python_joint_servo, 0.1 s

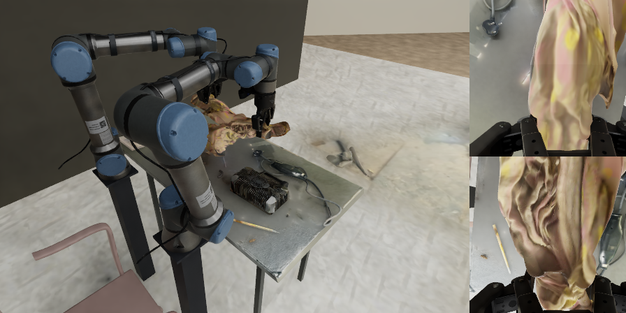R joints -75 -74 -105 -91 90 -88, 396 -312 321, 0 0 -100, 98 22 0, 53. L joints -109 -87 -95 -88 90 65, 402 7 324, 0 0 -100, -100 -9 0, 44. Camera -365 -943 904, 57 59 -58, 72 -70 0
right.servo_j([-1.306, -1.291, -1.837, -1.591, 1.577, -1.543])
right.gripper.move(0.053)
left.servo_j([-1.894, -1.513, -1.651, -1.544, 1.574, 1.140])
left.gripper.move(0.044)

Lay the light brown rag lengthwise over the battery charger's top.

right.servo_j([-1.414, -1.275, -1.768, -1.676, 1.576, -1.695])
right.gripper.move(0.014)
left.servo_j([-1.997, -1.528, -1.559, -1.622, 1.572, 0.995])
left.gripper.move(0.005)
